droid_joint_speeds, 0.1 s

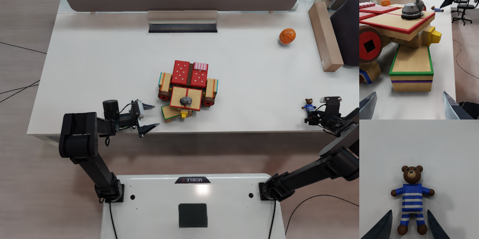R joints -51 101 54 -11 -35 -42, 324 -549 36, 70 2 -71, 3 -100 -1, 44. L joints 3 105 33 24 71 48, 314 157 41, 26 -93 -26, -96 -27 0, 82. Camera -42 57 907, 36 -1 -93, -1 -100 1

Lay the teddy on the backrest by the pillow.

[0.08, 0.16, -0.01, 0.20, 0.04, 0.07, 0.51, 0.00, 0.00, 0.00, 0.00, 0.00, 0.00, 0.06]
